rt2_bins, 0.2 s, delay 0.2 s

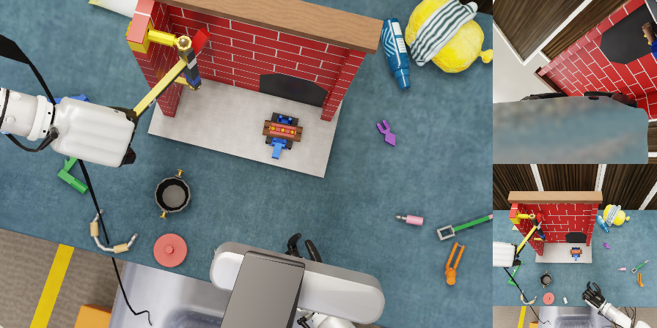R 296 -104 114, 88 9 47, 31 64 -70, 22, tips -13 78 128, -11 123 133, -17 90 80, -35 89 75, -54 94 72. L 361 233 353, 1 1 -100, -15 -99 -1, 23, tips 20 72 129, 23 119 134, 24 86 78, 40 87 71, 58 93 65. Camera 195 -17 1360, 17 4 -98, 21 -98 0

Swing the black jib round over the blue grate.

0 128 128 128 128 128 128 186 128 128 128 128 128 128 128 128 128 128 128 128 128 128 128 121 107 128 128 128 142 182 128 128 128 128 128 128 128 128 128 128 128 128 128 128 128
